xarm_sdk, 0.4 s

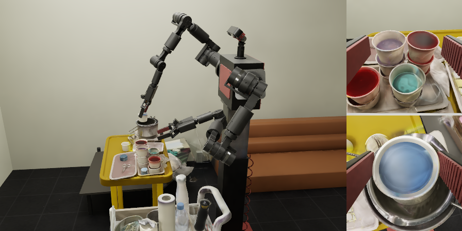R 513 -208 169, 37 -6 -93, -31 -95 -6, 69. L 429 160 176, 93 -4 -35, -5 -100 0, 80. Camera 514 1774 883, -10 -93 -34, -99 11 0
right.set_servo_cartesian([512.9, -208.2, 168.6, -176.2, -21.7, -19.5])
right.set_gripper_position(689)
left.set_servo_cartesian([428.7, 160.5, 176.5, 180.0, -69.2, -2.6])
left.set_gripper_position(792)

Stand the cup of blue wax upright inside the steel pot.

right.set_servo_cartesian([506.0, -208.9, 118.3, -176.5, -21.4, -18.8])
right.set_gripper_position(672)
left.set_servo_cartesian([428.6, 160.5, 176.3, 179.9, -69.2, -2.5])
left.set_gripper_position(785)
